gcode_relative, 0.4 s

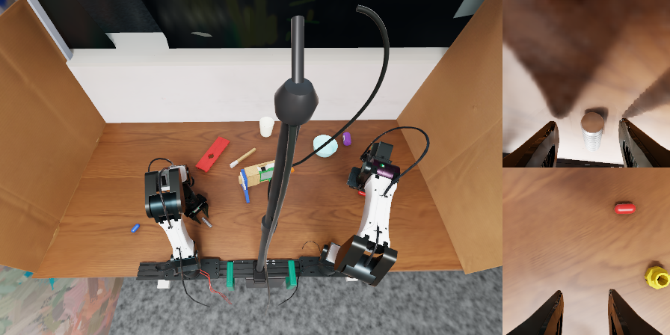R 245 -364 217, 37 -17 -91, -42 -91 0, 27. L 204 230 16, -36 -35 -87, 71 -71 0, 36. Camera -184 42 995, 55 -2 -84, -2 -100 1

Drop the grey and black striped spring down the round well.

T1 G91 G1 X0.0 Y0.0 Z0.0 A0.0 B0.0 C0.0 S27.4
T2 G91 G1 X0.0 Y-0.7 Z-0.6 A0.0 B0.0 C0.0 S37.1
